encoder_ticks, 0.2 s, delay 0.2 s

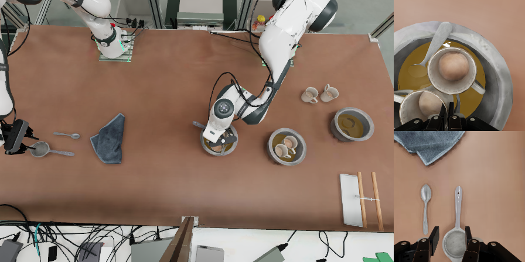R joints -26 33 11 -87 0 116 -101, 666 -711 183, -1 11 -99, 100 -10 -2, 42. L joints -29 43 -7 -85 3 123 -52, 566 114 83, -5 2 -100, 24 -97 -3, 7. Camera 881 24 1037, -32 -1 -95, -3 100 0
1755,2421,2173,1063,2044,3372,900,42,1718,2532,1970,1079,2083,3447,1457,7

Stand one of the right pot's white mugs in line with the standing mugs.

1754,2423,2172,1078,2048,3357,908,42,1720,2500,1966,1113,2076,3375,1455,0
